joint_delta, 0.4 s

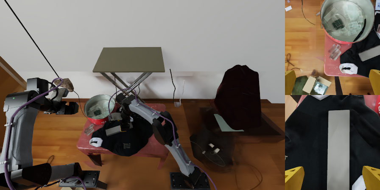R joints 46 137 124 -67 -27 -63, 295 105 83, -22 44 -87, 92 38 -4, 73. L joints 13 77 97 -84 7 12, 271 356 299, 46 -2 -89, 0 -100 2, 93. Camera -91 -66 830, 66 3 -75, 2 -100 -2

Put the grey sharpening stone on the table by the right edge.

R510523422623511525499
